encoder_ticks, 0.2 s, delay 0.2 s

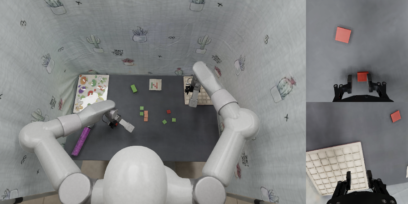R joints 92 30 -117 -51 -15 -59 52, 541 -277 142, 0 0 -100, 15 99 0, 33. L joints -79 42 114 -93 -3 21 -56, 376 199 27, 0 0 -100, -86 50 0, 31. Camera 64 -27 1223, 36 -1 -93, 0 -100 1
3098,2394,720,1465,1883,1378,2643,33,1150,2526,3348,988,2020,2288,1409,31

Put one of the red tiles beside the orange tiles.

3098,2394,720,1465,1883,1378,2643,34,1150,2540,3357,980,2030,2274,1415,30
